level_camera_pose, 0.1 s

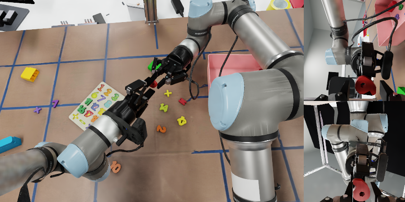R -23 554 312, -59 -21 -78, 80 -2 -60, 27. L -37 544 294, 60 20 78, 0 97 -25, 48. Camera 808, -6 91 41, 100 6 0
R494639328441479422580498440027 L491636324560520578500597475048

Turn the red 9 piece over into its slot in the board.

R494638328441479422580498440000 L491636324560521578500597475008
